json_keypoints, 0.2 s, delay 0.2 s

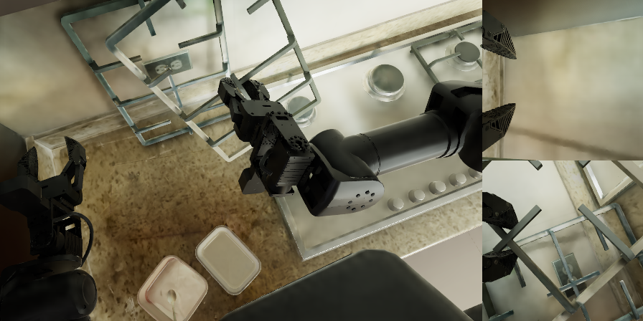R 500 -88 293, 92 -1 -40, 17 91 37, 29. L 550 333 205, 97 4 -23, 4 -100 -4, 67. Camera 170 26 812, 30 -11 -95, -35 -94 0
{"right": {"points": [390.3, -86.3, 340.4, 496.2, -110.0, 283.6, 504.5, -65.1, 301.6]}, "left": {"points": [433.2, 328.1, 231.9, 551.6, 290.1, 203.2, 548.5, 376.5, 206.3]}}

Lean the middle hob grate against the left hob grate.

{"right": {"points": [419.4, 4.0, 294.5, 533.4, -0.4, 256.1, 536.4, 15.1, 268.3]}, "left": {"points": [433.1, 328.1, 231.7, 551.4, 290.3, 203.1, 548.3, 376.2, 206.1]}}
